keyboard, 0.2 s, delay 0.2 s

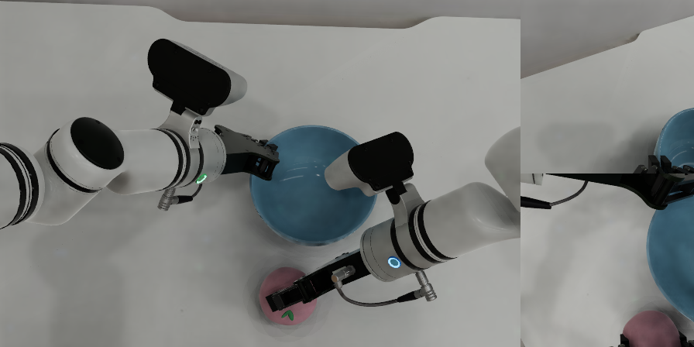R 40 798 208, -59 80 -7, 67 53 52, 50. L 6 770 373, 48 77 42, 79 -16 -60, 4. Camera 838, 0 91 41, 100 0 0

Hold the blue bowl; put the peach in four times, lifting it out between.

R> d1 r21 i2 e1 l2 x7 L> x4
